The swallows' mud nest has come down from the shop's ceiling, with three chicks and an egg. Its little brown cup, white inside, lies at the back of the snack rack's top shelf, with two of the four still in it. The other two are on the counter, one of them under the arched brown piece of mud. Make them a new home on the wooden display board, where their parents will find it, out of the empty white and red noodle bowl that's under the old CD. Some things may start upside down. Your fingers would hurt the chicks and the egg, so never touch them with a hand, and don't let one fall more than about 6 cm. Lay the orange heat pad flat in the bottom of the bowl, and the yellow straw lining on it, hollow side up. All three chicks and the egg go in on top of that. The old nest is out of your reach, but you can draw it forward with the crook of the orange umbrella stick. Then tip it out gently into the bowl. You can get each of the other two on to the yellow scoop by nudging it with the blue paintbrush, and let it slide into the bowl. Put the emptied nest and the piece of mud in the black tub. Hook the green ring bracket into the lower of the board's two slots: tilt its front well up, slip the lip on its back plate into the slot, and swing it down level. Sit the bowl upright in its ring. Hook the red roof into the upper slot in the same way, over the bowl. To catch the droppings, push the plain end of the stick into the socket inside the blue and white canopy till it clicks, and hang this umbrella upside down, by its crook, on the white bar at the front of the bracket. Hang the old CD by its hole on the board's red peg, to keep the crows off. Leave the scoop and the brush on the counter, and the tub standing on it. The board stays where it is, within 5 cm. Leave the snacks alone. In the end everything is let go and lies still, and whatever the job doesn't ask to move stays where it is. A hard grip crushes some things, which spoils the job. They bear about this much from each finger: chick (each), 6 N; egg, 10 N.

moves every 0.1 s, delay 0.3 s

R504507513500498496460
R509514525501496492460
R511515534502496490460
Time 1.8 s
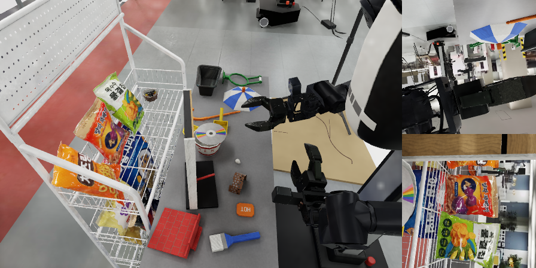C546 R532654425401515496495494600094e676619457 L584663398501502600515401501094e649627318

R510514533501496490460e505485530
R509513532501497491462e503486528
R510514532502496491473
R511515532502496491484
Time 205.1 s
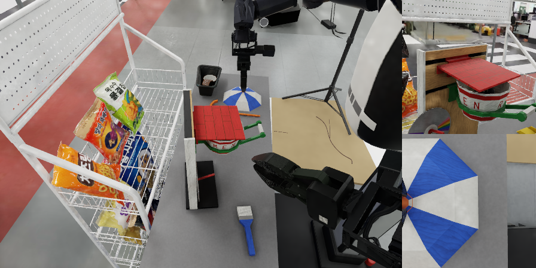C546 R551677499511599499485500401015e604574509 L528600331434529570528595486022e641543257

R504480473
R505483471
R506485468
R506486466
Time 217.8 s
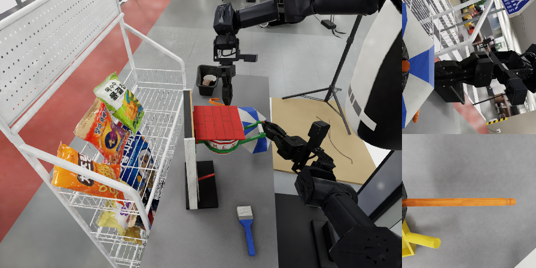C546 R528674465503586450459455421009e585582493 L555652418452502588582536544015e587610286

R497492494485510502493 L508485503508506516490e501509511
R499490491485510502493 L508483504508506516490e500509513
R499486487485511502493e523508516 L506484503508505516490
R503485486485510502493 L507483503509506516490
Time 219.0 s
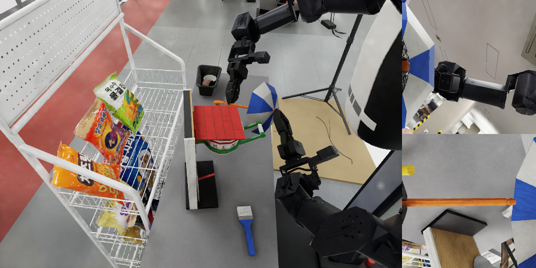C546 R529661452474550418444423470008e604585504 L566640421480463591566563540015e584615297

R502494494497502500493 L497495501
R503494495497501501493 L498496501
R503494495497501501493 L499498500
R501496498
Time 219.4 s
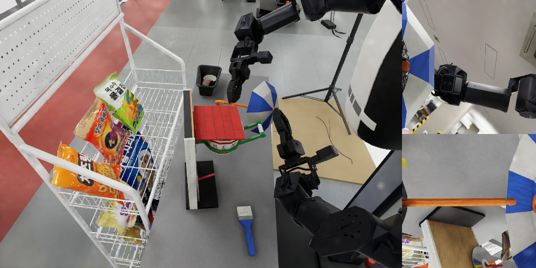C546 R530658450472547416443422475008e607585506 L565640421480462591566564541015e583615297

R499498499
R498498500
R498498500
R499498499
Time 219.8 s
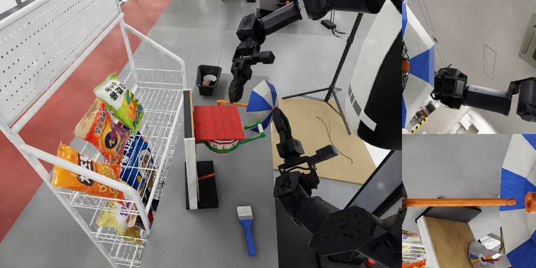C546 R531657448471545416444421477008e609584507 L565639421481462590565564541015e583615297

R499498499
hold
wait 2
R502499499
R504499497
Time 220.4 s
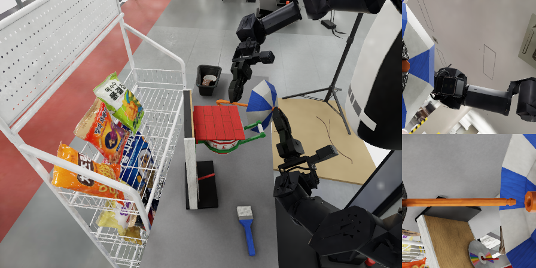C546 R531657448471545415444420477008e609584507 L565639421481462590565564541015e583615297

R507499495
R507498495
R505498497
R504498497
R505499496500501499493
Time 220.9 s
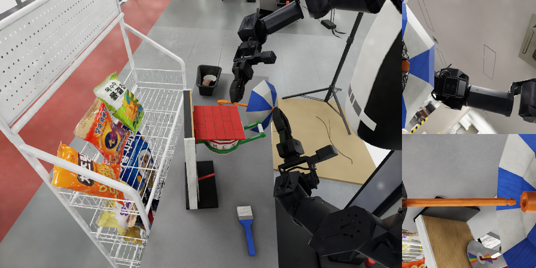C546 R533656447471545416444420477008e611583508 L565639421481462590565564541015e583615297

R505499496
R507499495
R507499494
R507499493
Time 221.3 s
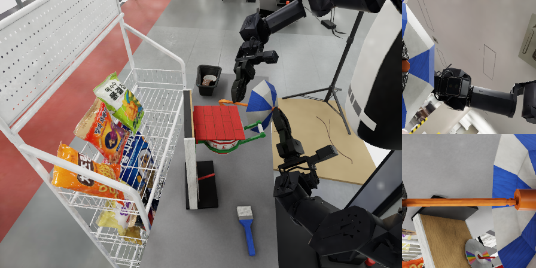C546 R533655446469545416443421478008e613582510 L565639421481462590565564541015e583615297

R509498492
R510497490
R510498489
R511497487498497499493
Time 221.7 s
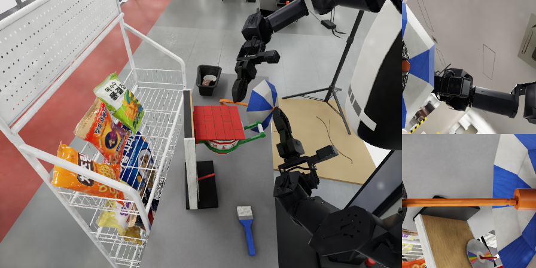C546 R534655446468546417443421478008e615580511 L566639421481462590566564541015e583615297

R500500500500500500493 L498501501
R500500500 L497501501
R501500498 L498501500
R502500497
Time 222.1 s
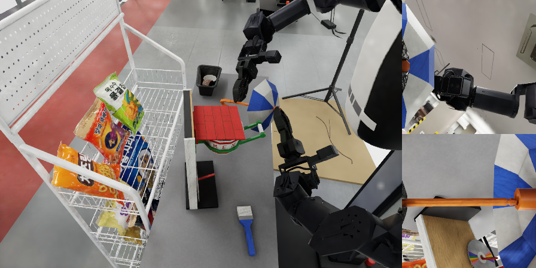C546 R534655447467546418443421478008e617580511 L566639421481462590566564541015e583615297

R503500497
R502500498
R501501499499498500493
R500502499499497500493
R500502499
R500502500499499499493
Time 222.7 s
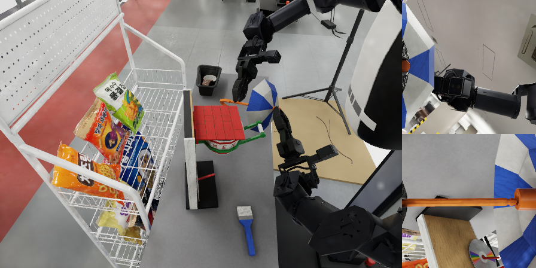C546 R534655447467546417443421478008e616580511 L566639421481462590566564541015e583615298

R500502501499499499493
R499503501499498500493
R500503501
R499502502
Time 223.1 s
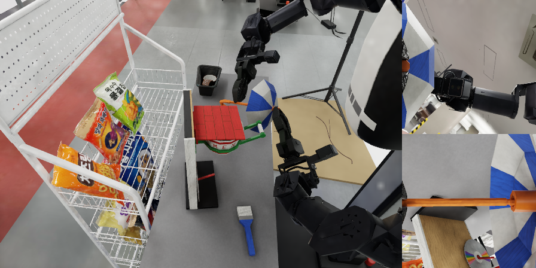C546 R534655446470544416443421478008e614582510 L565639421480462590565564541015e583615297

hold
hold
hold
hold
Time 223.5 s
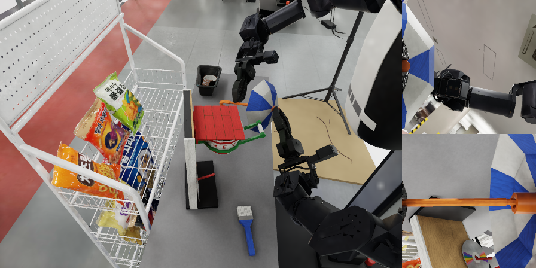C546 R534655446471544415444420478008e612583509 L565639421481462590565564541015e583615297

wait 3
R501500499
R502499498
R502499498
R502499499
R502499499
R502499499
R504500499
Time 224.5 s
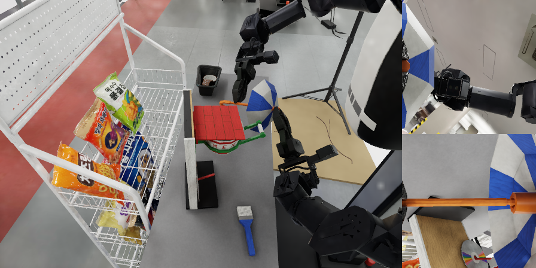C546 R535655446471544415444420478008e613582509 L565639421481462590565564541015e583615297

R505499497
R506498496
R506498496
R506498497
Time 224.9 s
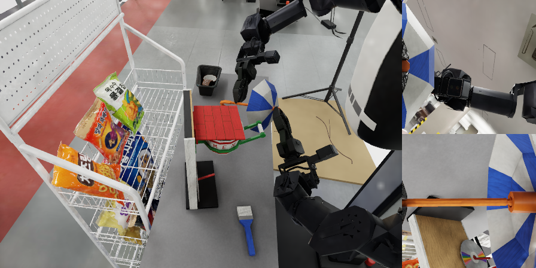C546 R535655445471544415444420478008e614582510 L566639421481462590565564541015e583615297

R506498496
R507498495
R507498495
R507498495499499499493
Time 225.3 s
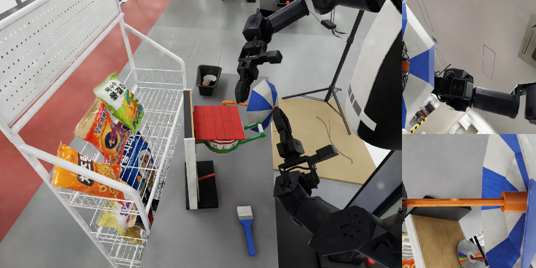C546 R537654444471544415444420478008e616580511 L565639421481462590565564541015e583615297

R508498493
R508498493
R508498493499498499493
R509498493
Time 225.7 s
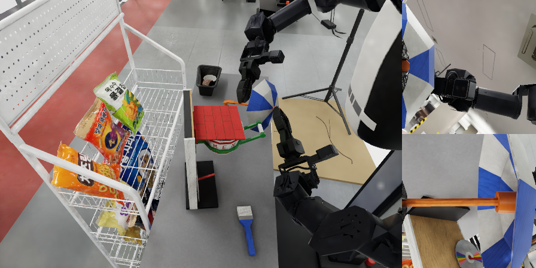C546 R539653442471544415444420478008e618579512 L566639421481462590565564541015e583615297

R510497491
R509498491
R508498491498498499493 L498500500
R508498491498497499493 L498500501
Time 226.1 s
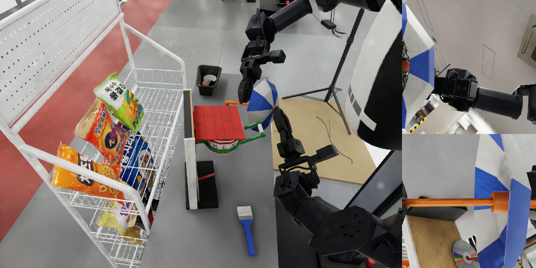C546 R540653442470545416444420477008e618579512 L566639421481462590566564541015e583615297

R508498491498497499493 L498500501
R507498492498498499493 L497500500
R508498492498498499493 L497500500
R508498492498498499493 L498500501
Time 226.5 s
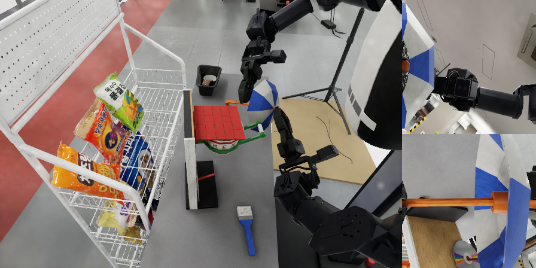C546 R540653442471545416444420477008e619578512 L566639421481462590566563541015e583615297

R507498492498498499493 L497500501
R503499496499498499493 L497500500
R499501501500499499493 L497501500
L497500501500499500519
L498500501500500500519
R502500499 L500499500501500500516
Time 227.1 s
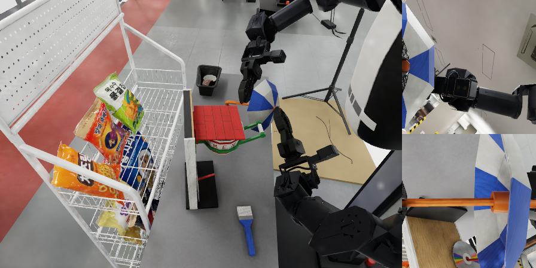C546 R540653442472545415443421477008e618579512 L566639421481462590566563541015e583615297

L502499500501501501507
L502499501
hold
hold
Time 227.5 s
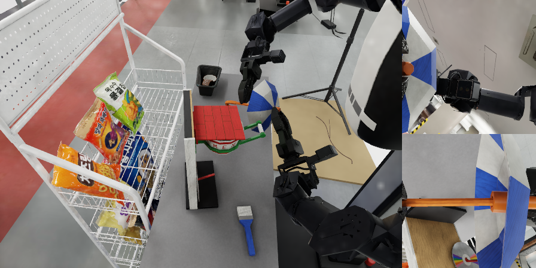C546 R540653442472545415443421477008e618579512 L565639421481462590565564541031e583615298

hold
L502505489
L505510477
L504512467498498499500
L505510463496498498500
L505507462497498499500
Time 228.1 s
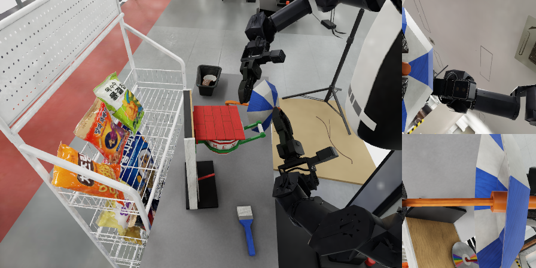C546 R540653442472545415443421477008e618579512 L566639417481460590565564542031e584614296

L504504475
R502498498501499503493 L504502475497499498500
R504496495501498506493 L503498469496498498500
R503494495500498507493 L502500461495497498500
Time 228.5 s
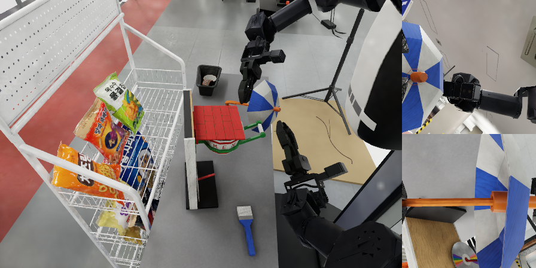C546 R540653442472545415443421477008e618579512 L567642404478464591564565541031e587610286

R501496496500499505493 L503500474497498499500e514488479
R502495495501498507493 L503499474497498499500e515487480
R504493492501496510493 L502497468497497498500
R506490490501495511493 L501499461495496498500
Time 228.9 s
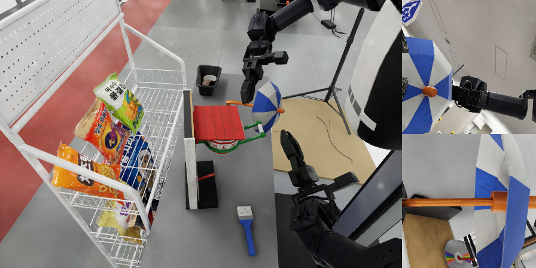C546 R542652440471543414450417475008e620577513 L567641392475468592564566540031e591604277

R503493493500497508493 L501499474497498499500
R503493493500497508493 L502498474497498499500
R504494492501497510493 L502497468496497499500
R506492490501496511493 L501499461495496498500
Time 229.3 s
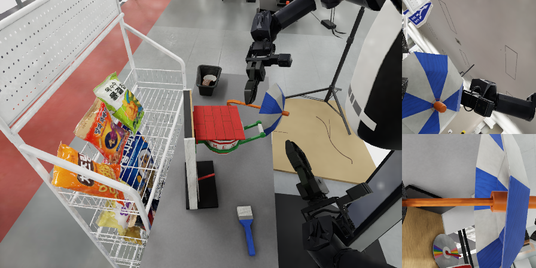C546 R544649437471540413462412472008e622576514 L567640380471473592564566540031e596597269

R504494493500497508493 L502499474497498498500
R503495493500497508493 L503499474497498499500
R504495492501496510493 L503498468497498499500
R506494490501495511493 L503499461495497498500
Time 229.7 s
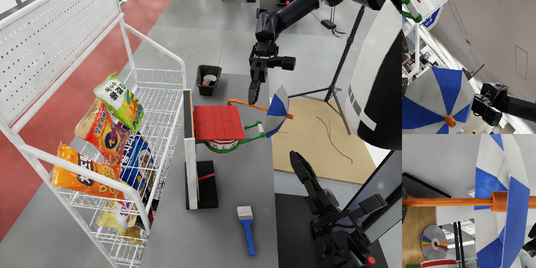C546 R546647433470537412475408470008e624574514 L567639368467478592563567539031e599589263

R504495493501497508493 L502500474496498498500
R505495491501497510493 L502499474497498498500
R507494488501495514493 L502498468497497499500
R507494489500495511493 L502501471496497499500
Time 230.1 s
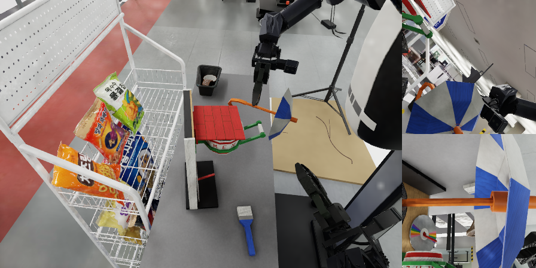C546 R549646430471534411489406468008e626573515 L568638356464482592563568538031e603582259

R508495488500495512493 L503502487
R509495486501494516493 L502501497
R512494482501493517493 L502501499
R512494482501492517493 L502501499
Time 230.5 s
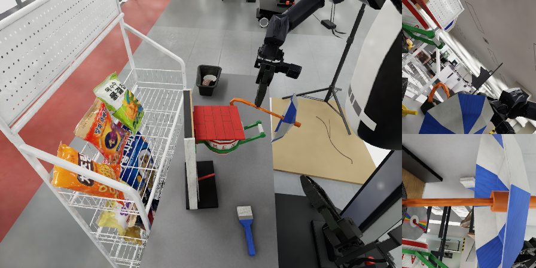C546 R551644426471530409508406466008e628572515 L568637348461485591562569538031e605577257

R513494483501492518493 L502501499
R512494483500493518493 L502501499
R513495483500493517493
R513496482501493517493
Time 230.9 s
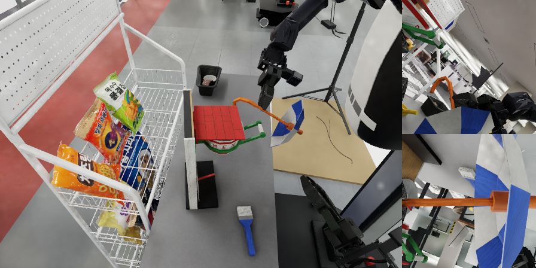C546 R556642419474525407536413467008e629572515 L568637348461485591562569538031e605577257

R513495482501492518493
R513495481500492518493
R511495482500493517493
R512496482500492517493
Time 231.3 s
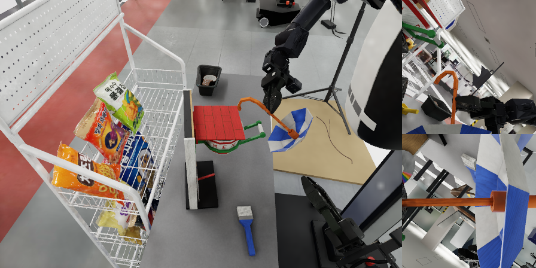C546 R561640412479520404560425471008e630573515 L569637348461486591563568538031e605577257

R511496482501492518493
R510496482501493517493
R509496481500493517493
R509497481500492518493e499516495
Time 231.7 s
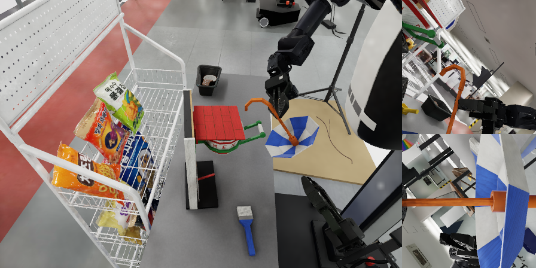C546 R565639405485517403580444478008e629577514 L569637348461486591563568538031e605576257

R507499482501493518493
R504498483501493518493
R503499482501493518493
R502499482501493518493
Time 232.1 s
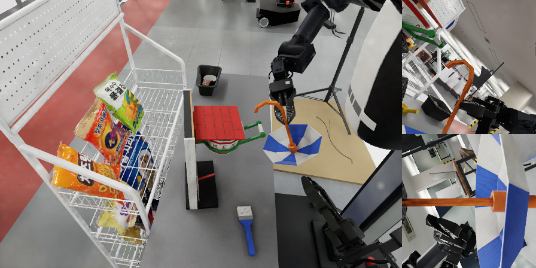C546 R570638398492515402593466487008e628582513 L569637348461486591563568538031e605576257

R499501481500493518493
R495503481500493517493
R494502488500496511493
R494501491501497509493
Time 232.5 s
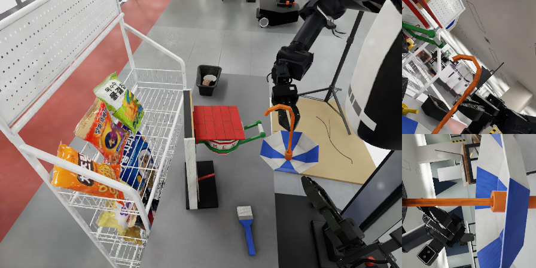C546 R572639390499515401600491497008e625588510 L569637348461486591563568538031e605576257

R495503491501497510493
R494501490500497509493
R494502492500497507493
R495501495500498506493
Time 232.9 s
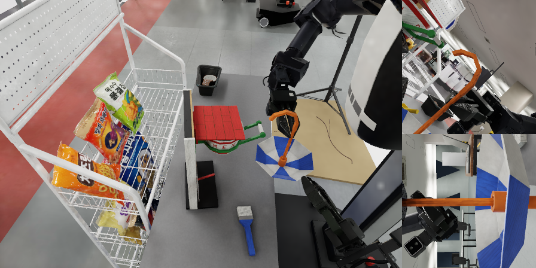C546 R570640385502516401600506503008e622593507 L569637348461486591563568538031e605576257

R496500495500498506493
R497501495500498506493
R496500493500498506493
R496501494500498506493
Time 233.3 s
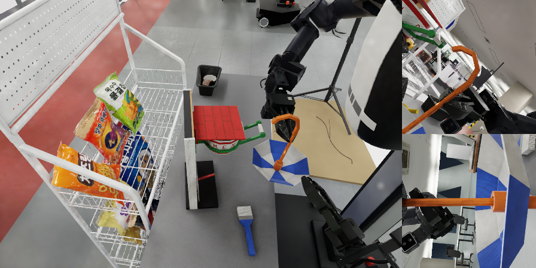C546 R569642382504517402599513507008e619596504 L569637348461486591563568538031e605576257

R496499497500499504493
R497499500
R498499500
hold
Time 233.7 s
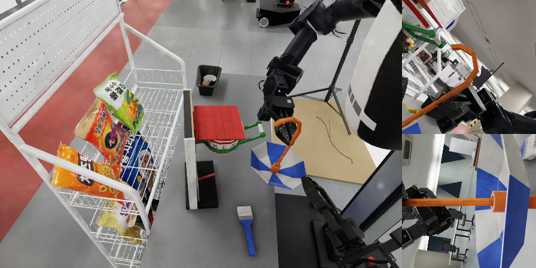C546 R569642380506517402598520509008e618598503 L569637348461486591563568538031e605576257

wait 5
R493496499
R485492499
R480491499
R479492499
R478495498
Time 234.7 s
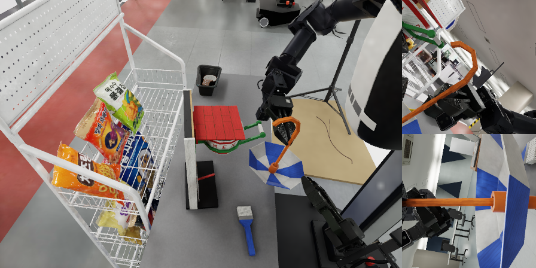C546 R565640380506517402597521509008e616598502 L569637348461486591563568538031e605576257

R478497499
R479503499
R480508499
R489506500
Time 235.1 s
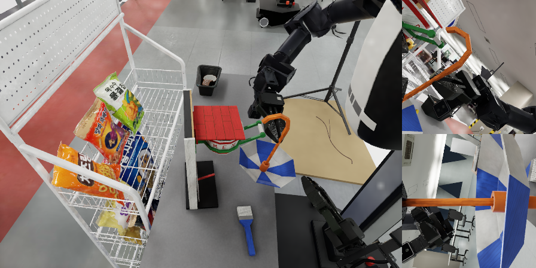C546 R557638379506517402597521509008e612600500 L569637348461486591563568538031e605576257

R493507501
R494510500
R495510500
R497509500
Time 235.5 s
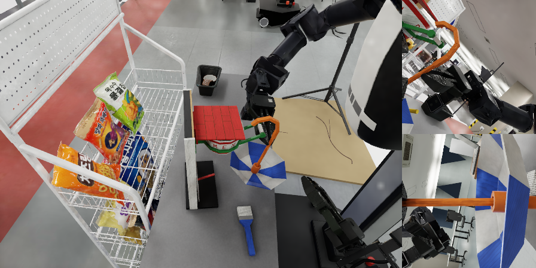C546 R552640379505517402597521509008e609602497 L569637348461486591563568538031e605576257

R499509500
R499509500
R500507500
R500507500
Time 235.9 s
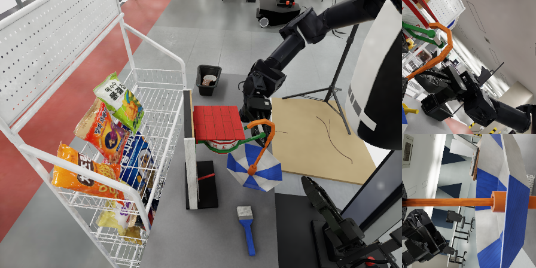C546 R549643379505517402597521509008e608603495 L569637348461486591563568538031e605576257

R500508499
R500508499
R502505500500500499523
R502502500500500499523
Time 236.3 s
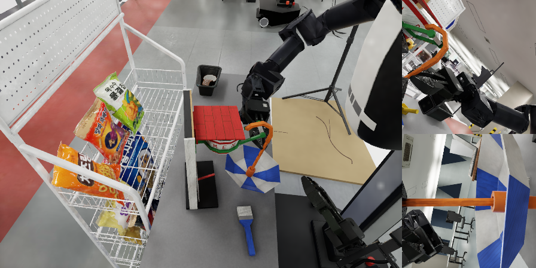C546 R548646379505517402597521509008e607605494 L569637348461486591563568538031e605576257

R502501500500500499519
R502502500500500499509
R502502501
R501502501
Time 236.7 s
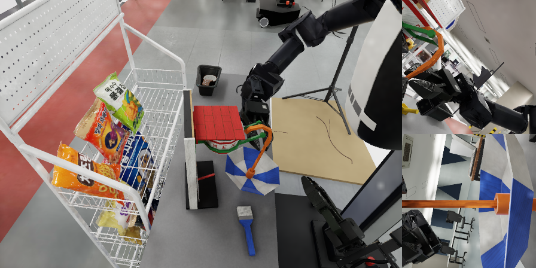C546 R548646378505517402597521509027e607605493 L569637348461486591563568538031e605576257

hold
hold
hold
hold
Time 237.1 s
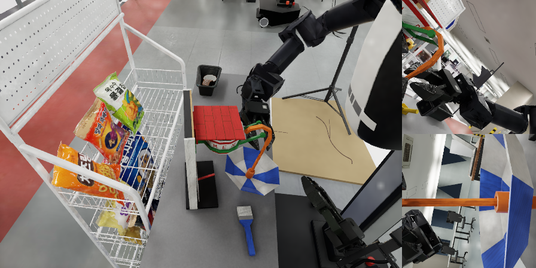C546 R549647379505517402598520509030e607605494 L569637348461486591563568538031e605576257

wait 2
R500498510
R500496521
R498495528
R497494526
R497495522
R497496518
R498497513
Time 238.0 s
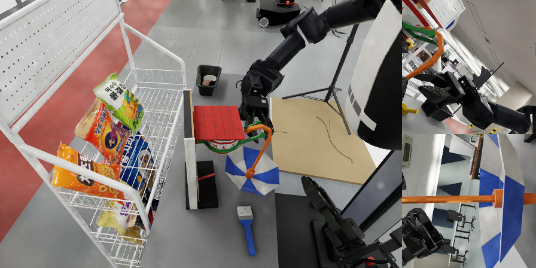C546 R549645388506517402598519509030e609602497 L569637348461486591563568538031e605576257

R498497511
R498497509
R498497509
R498497508
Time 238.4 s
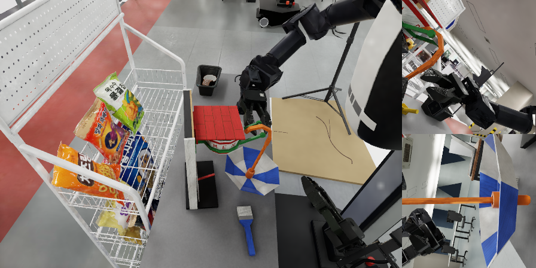C546 R548644393506517402598519509030e611600499 L569637348461486591563568538031e605576257

R498498508
R498498508
R499498507
R499498504
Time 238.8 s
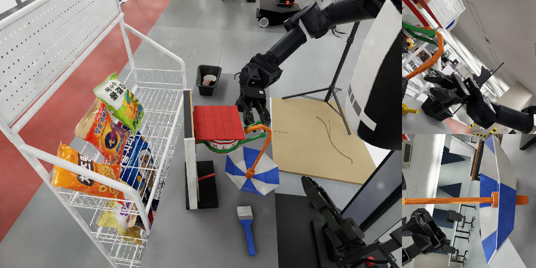C546 R548644396506517402598519509030e611599500 L569637348461486591563568538031e605576257

R499498502
R499498501
R499498501
R499498501
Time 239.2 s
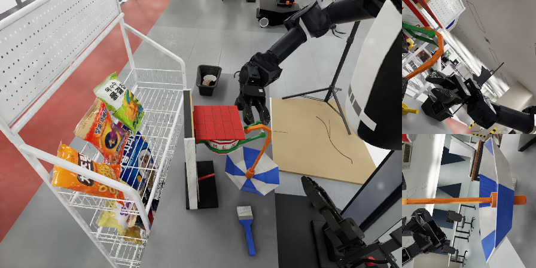C546 R548644398505517402598519509030e612599500 L569637348461486591563568538031e605576257

R499498501
hold
hold
hold
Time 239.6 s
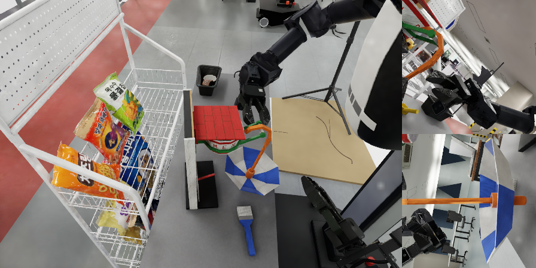C546 R548644398505517402598520509030e612599500 L569637348461486591563568538031e605576257

hold
hold
hold
hold
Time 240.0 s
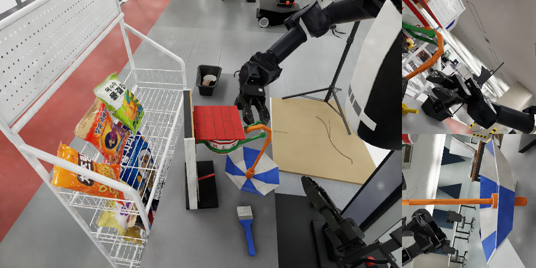C546 R548643398505517402598520509030e612599500 L569637348461486591563568538031e605576257

hold
hold
hold
hold
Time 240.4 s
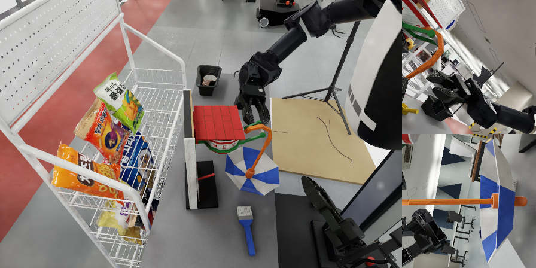C546 R548643398505517402598520509030e612599500 L569637348461486591563568538031e605576257

done
